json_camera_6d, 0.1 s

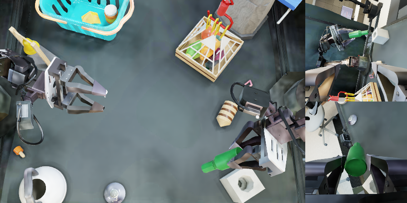R 174 111 604, -64 46 62, 31 -59 75, 34. L -113 -2 622, 92 39 3, -22 47 85, 57. Camera 848, 0 -29 -96
{"right": {"position": [0.174, 0.111, 0.604], "rotation": [-0.705, -0.668, -0.238, 0.306, -0.589, 0.748], "gripper": 0.034}, "left": {"position": [-0.113, -0.002, 0.622], "rotation": [-0.317, 0.791, -0.523, -0.222, 0.474, 0.852], "gripper": 0.057}}

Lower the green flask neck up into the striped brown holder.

{"right": {"position": [0.156, 0.098, 0.608], "rotation": [-0.649, -0.661, -0.376, 0.155, -0.599, 0.785], "gripper": 0.000}, "left": {"position": [-0.093, 0.001, 0.620], "rotation": [-0.458, 0.794, -0.401, -0.168, 0.366, 0.915], "gripper": 0.058}}
